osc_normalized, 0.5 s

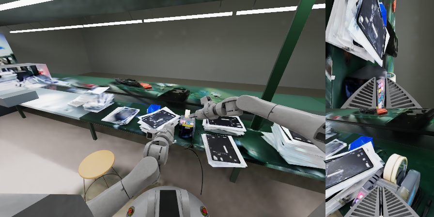R 494 -170 171, 71 39 -59, 35 -92 -19, 3. L 393 -30 163, 92 -26 -29, 27 -8 96, 16. Base. Camera -243 25 614, 89 0 -45, 0 -100 -1

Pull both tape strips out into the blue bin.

[0.088, -0.062, -0.046, -0.322, 0.003, 0.145, 1.00, 0.003, -0.344, -0.084, 0.068, 0.250, -0.017, 0.73, 0.000, 0.000, 0.000]
